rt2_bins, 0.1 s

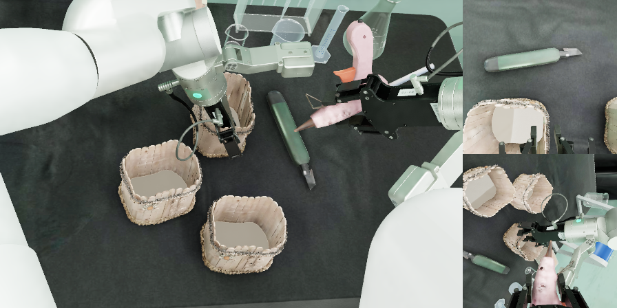R 389 -97 285, 39 58 -72, 32 64 69, 34. L 478 -5 84, 6 -42 -90, -99 -14 0, 24. Camera -6 198 868, 48 -22 -85, -9 -98 20

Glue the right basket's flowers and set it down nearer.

0 128 128 128 128 128 128 255 128 128 128 128 128 128 164
